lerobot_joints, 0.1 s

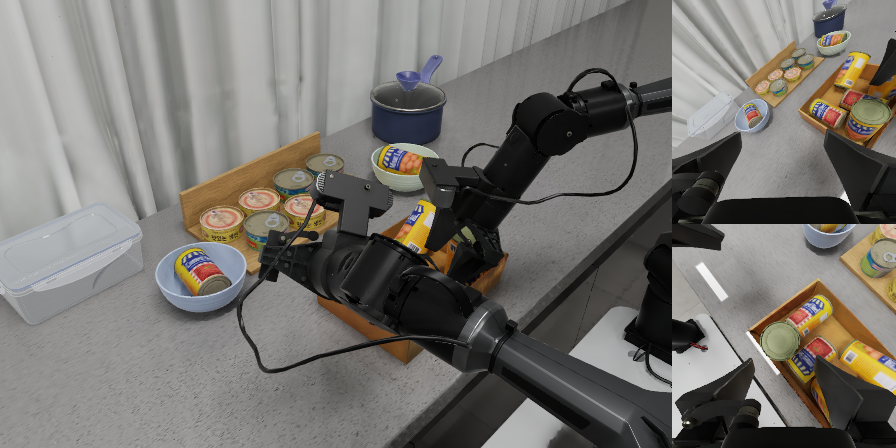R joints 60 86 -75 -2 54 6, 214 32 118, 29 40 -87, 81 -59 0, 74. L joints 2 49 -46 -38 45 66, 267 208 182, 75 -39 -53, -61 -71 -35, 99. Camera -145 590 623, 58 -58 -57, -71 -71 0
{"right_j1.pos": 60.0, "right_j2.pos": 86.0, "right_j3.pos": -75.0, "right_j4.pos": -2.2, "right_j5.pos": 53.9, "right_j6.pos": 6.1, "right_grip.pos": 74, "left_j1.pos": 2.2, "left_j2.pos": 49.3, "left_j3.pos": -45.9, "left_j4.pos": -38.0, "left_j5.pos": 45.0, "left_j6.pos": 65.9, "left_grip.pos": 100}

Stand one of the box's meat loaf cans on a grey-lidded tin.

{"right_j1.pos": 60.3, "right_j2.pos": 85.1, "right_j3.pos": -77.9, "right_j4.pos": -1.9, "right_j5.pos": 56.9, "right_j6.pos": 5.8, "right_grip.pos": 74, "left_j1.pos": 2.2, "left_j2.pos": 49.3, "left_j3.pos": -45.9, "left_j4.pos": -38.0, "left_j5.pos": 45.0, "left_j6.pos": 65.9, "left_grip.pos": 100}
